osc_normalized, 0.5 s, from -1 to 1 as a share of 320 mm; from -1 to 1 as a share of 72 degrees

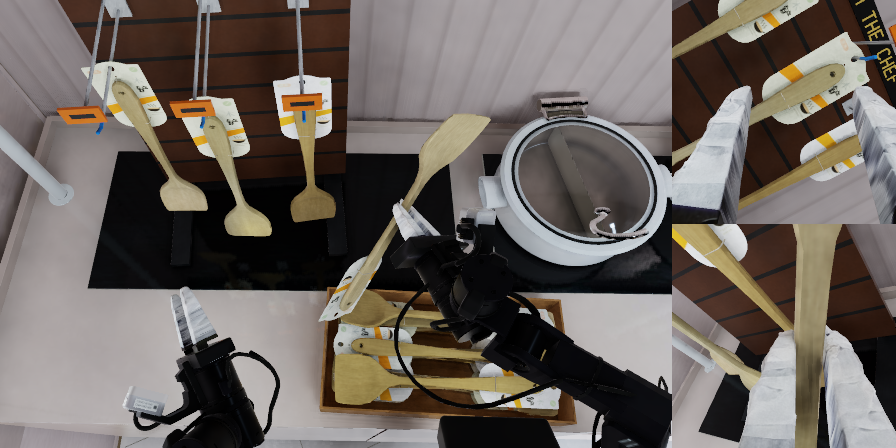R 395 75 398, 90 42 -10, 30 -77 -57, 16. L 245 364 418, 84 45 31, -6 -48 88, 50. Camera 72 161 1042, 42 2 -91, 3 -100 0

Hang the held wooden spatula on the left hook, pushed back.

[-0.025, 0.025, -0.044, 0.538, -0.007, -0.320, 1.00, 0.141, -0.198, -0.113, -0.361, -0.030, -0.044, 0.01]
